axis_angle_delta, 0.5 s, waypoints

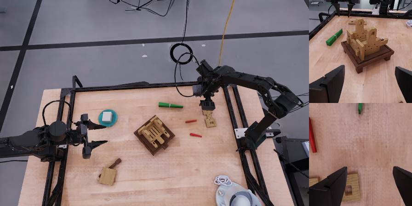R 233 -258 67, 1 24 -97, 100 -2 0, 52. L 41 206 174, 15 -91 -38, -99 -16 0, 59. Camera -231 -5 996, 44 -1 -90, -6 -100 -1

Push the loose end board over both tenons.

right position: -3.2 -7.3 -1.1; rotation: 0.18 0.05 0.98 5.8; gripper: 5.3
left position: 0.0 0.0 0.0; gripper: 5.8
